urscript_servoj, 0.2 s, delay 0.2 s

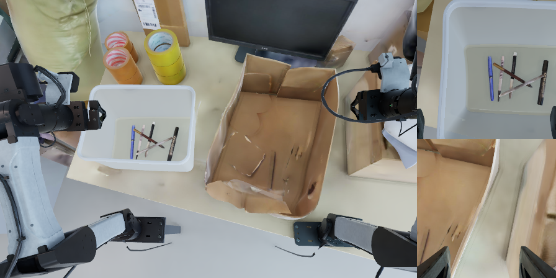R joints -9 80 99 -83 -7 -12, 295 -338 293, 45 5 -89, 8 -100 -1, 56. L joints 16 77 98 -83 7 12, 274 367 302, 48 1 -88, 3 -100 1, 98. Camera 2 -4 852, 35 8 -93, 2 -100 -7
servoj([-0.1591, 1.4039, 1.7301, -1.4401, -0.1151, -0.2099]) # right
rq_move(110) # right
servoj([0.2774, 1.3414, 1.7090, -1.4527, 0.1227, 0.2160]) # left
rq_move(0) # left

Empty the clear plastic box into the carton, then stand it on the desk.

servoj([-0.0166, 1.5000, 1.8456, -1.4084, -0.1160, -0.2275]) # right
rq_move(120) # right
servoj([0.3973, 1.2851, 1.6722, -1.4623, 0.1183, 0.2161]) # left
